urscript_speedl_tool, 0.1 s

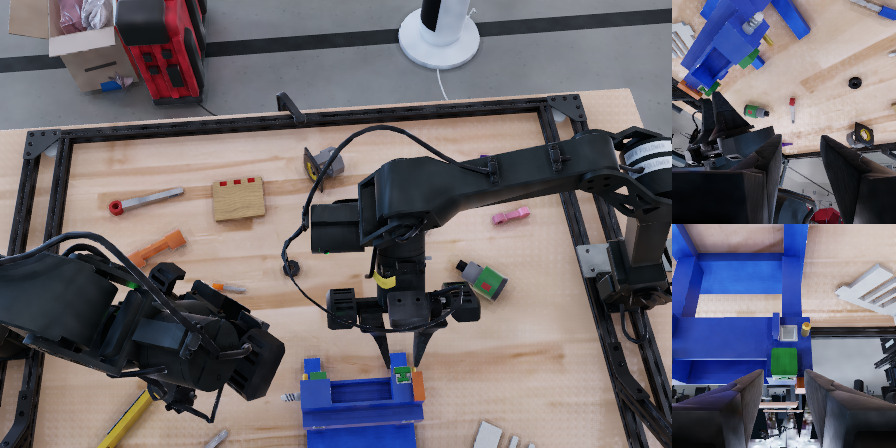R 75 739 174, 4 70 -71, 100 0 6, 30. L -101 652 195, 49 81 31, -77 24 60, 27. Camera 904, -1 90 44, 100 1 0

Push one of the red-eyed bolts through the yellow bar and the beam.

speedl(in_tool([-0.005, 0.001, -0.107, 0.00, 0.00, 0.00]), a=5) # right
rq_move(157) # right
speedl(in_tool([-0.011, 0.273, 0.045, -0.40, 0.06, -1.04]), a=5) # left
rq_move(174) # left
